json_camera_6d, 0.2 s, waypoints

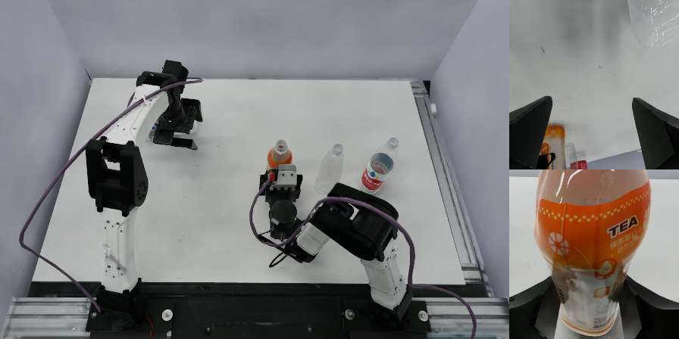R 64 9 1013, -1 -86 51, 100 0 1, 54. L -173 -104 1059, 2 32 95, 13 -94 32, 84. Camera 958, 0 -51 -86
{"right": {"position": [0.064, 0.009, 1.013], "rotation": [0.009, -0.509, -0.861, 1.000, -0.003, 0.013], "gripper": 0.054}, "left": {"position": [-0.173, -0.104, 1.059], "rotation": [-0.991, -0.117, 0.062, 0.130, -0.939, 0.319], "gripper": 0.084}}

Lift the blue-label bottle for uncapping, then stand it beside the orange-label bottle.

{"right": {"position": [0.062, 0.007, 1.013], "rotation": [-0.002, -0.510, -0.860, 1.000, -0.008, 0.003], "gripper": 0.091}, "left": {"position": [-0.228, -0.148, 1.087], "rotation": [-1.000, -0.008, -0.026, 0.001, -0.965, 0.261], "gripper": 0.091}}
